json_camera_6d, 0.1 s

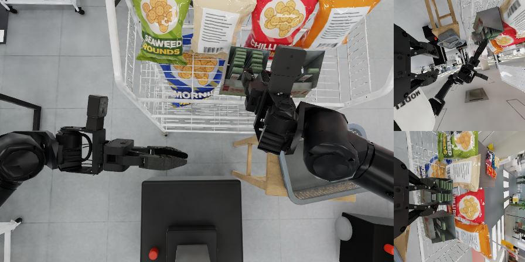R 161 -160 600, 7 -62 78, 99 12 1, 28. L -31 62 498, 100 7 1, 0 17 -99, 42. Camera 697, 3 -11 -99
{"right": {"position": [0.161, -0.160, 0.600], "rotation": [0.100, -0.778, -0.620, 0.992, 0.122, 0.006], "gripper": 0.028}, "left": {"position": [-0.031, 0.062, 0.498], "rotation": [0.074, -0.983, -0.168, -0.002, 0.168, -0.986], "gripper": 0.042}}

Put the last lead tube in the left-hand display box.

{"right": {"position": [0.161, -0.158, 0.608], "rotation": [0.102, -0.780, -0.617, 0.992, 0.125, 0.006], "gripper": 0.017}, "left": {"position": [-0.031, 0.062, 0.499], "rotation": [0.074, -0.983, -0.168, -0.002, 0.168, -0.986], "gripper": 0.043}}
